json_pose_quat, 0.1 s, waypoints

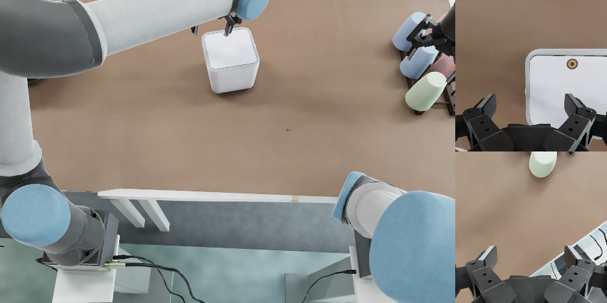R 326 -406 313, 0 0 -100, -64 -77 0, 85. L 533 84 187, -6 21 -98, 23 -95 -22, 85. Camera -179 21 920, 43 1 -90, 3 -100 0
{"right": {"position": [0.326, -0.406, 0.313], "rotation": [0.001, 0.941, -0.338, -0.002], "gripper": 0.085}, "left": {"position": [0.533, 0.084, 0.187], "rotation": [0.110, -0.987, -0.117, 0.017], "gripper": 0.085}}

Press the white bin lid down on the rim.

{"left": {"position": [0.508, 0.076, 0.238], "rotation": [0.101, -0.988, -0.112, 0.015]}}
